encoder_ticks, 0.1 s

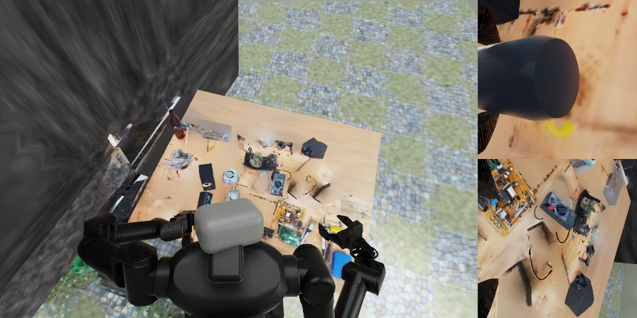R joints 39 -10 -44 -115 -6 16 59, 268 -443 175, 75 30 -58, 37 -93 0, 92. L joints -46 58 -102 -107 -84 5 -34, 350 156 34, 46 -27 -85, 13 96 -23, 74. Camera -46 -32 1394, 46 0 -89, -1 -100 0
2494,1931,1551,736,1975,2227,2715,92,1528,2702,885,827,1096,2103,1658,74

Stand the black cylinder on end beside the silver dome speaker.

2494,1931,1551,736,1975,2227,2715,92,1499,2747,897,749,1109,2081,1626,59
